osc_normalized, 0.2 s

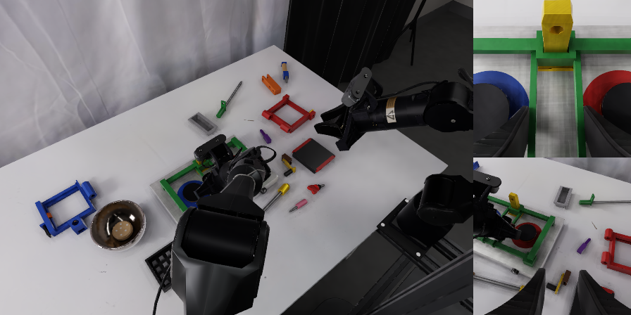R 249 -194 228, 74 29 -61, 38 -92 3, 29. L 376 8 47, 56 2 -83, 3 -100 -1, 46. Camera 0 227 697, 49 -37 -79, -60 -80 0

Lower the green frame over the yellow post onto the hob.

[0.000, 0.000, 0.000, 0.000, 0.000, 0.000, 0.43, -0.008, -0.001, 0.007, 0.012, -0.006, -0.012, 0.28]
